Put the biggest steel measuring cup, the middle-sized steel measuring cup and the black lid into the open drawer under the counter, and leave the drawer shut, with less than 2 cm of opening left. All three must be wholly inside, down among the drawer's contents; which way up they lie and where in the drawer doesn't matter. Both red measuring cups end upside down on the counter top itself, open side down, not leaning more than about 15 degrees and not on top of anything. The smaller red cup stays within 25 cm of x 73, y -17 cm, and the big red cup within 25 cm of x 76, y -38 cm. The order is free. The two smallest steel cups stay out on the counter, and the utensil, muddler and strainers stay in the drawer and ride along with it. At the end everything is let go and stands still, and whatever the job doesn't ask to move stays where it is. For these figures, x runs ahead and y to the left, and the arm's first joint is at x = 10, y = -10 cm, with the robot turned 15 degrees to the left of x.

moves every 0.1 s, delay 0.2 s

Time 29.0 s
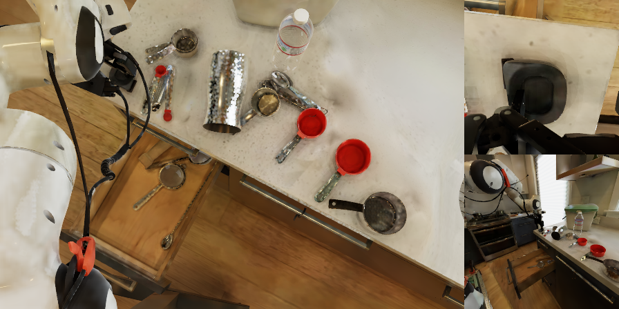C578 R432718342500600501408500539084e441614228

R500494496
R503486495
R506477495498500501500
R515476494498502501500
R521478492498504501500
R520487492498504501500
R516496492498503501500
R507503492497502501500
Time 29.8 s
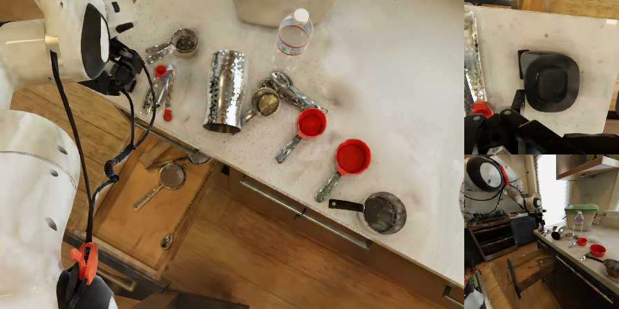C578 R437714342501600502409500541084e442613226

R500506493
R496506496
R495505499
R496504501
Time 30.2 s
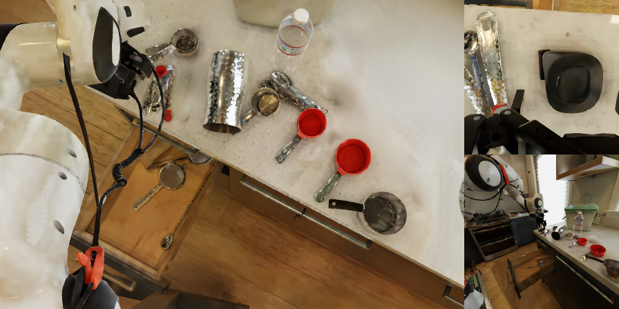C578 R441716340502600500410501543084e443612226

R496504503
R496503504
R496503504
R497502504
